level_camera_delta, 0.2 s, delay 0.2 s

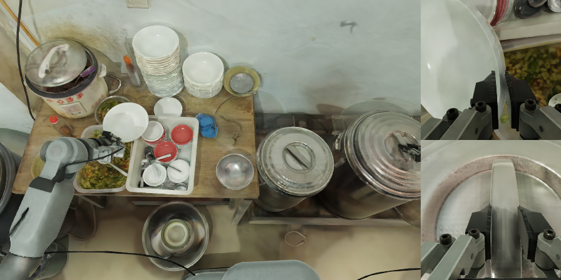R 765 996 437, -18 71 68, 97 1 25, 24. L -335 915 421, 11 84 54, -17 55 -82, 7. Camera 1095, 0 91 42, 100 0 0

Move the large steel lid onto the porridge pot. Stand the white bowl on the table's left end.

R502502500500501499531 L433501491500488500493
